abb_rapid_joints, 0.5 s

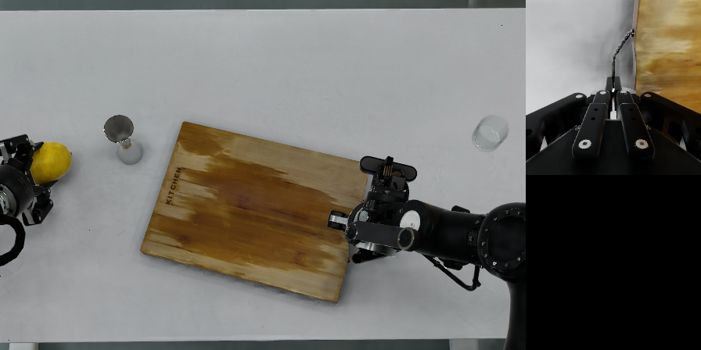R joints 81 -7 -38 71 -8 -2 -36, 382 -160 40, 23 -7 -97, 26 97 -1, 5. L joints -39 34 -24 -46 -11 -2 17, 487 366 57, 62 -16 -77, 78 25 57, 61. Camera 87 7 1209, 31 0 -95, 0 -100 0
T_ROB_R: MoveAbsJ [80.7,-6.7,-37.6,71.0,-7.7,-1.7,-36.2], vmax, fine, tool0;
T_ROB_R: g_MoveTo 4.6;
T_ROB_L: MoveAbsJ [-38.5,34.3,-24.3,-46.2,-10.5,-1.7,17.2], vmax, fine, tool0;
T_ROB_L: g_MoveTo 60.8;

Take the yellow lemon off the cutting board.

T_ROB_R: MoveAbsJ [84.4,-4.7,-41.5,76.4,0.1,-8.5,-34.1], vmax, fine, tool0;
T_ROB_R: g_MoveTo 0.0;
T_ROB_L: MoveAbsJ [-39.3,27.5,-23.7,-34.8,-9.7,-7.5,16.3], vmax, fine, tool0;
T_ROB_L: g_MoveTo 87.3;
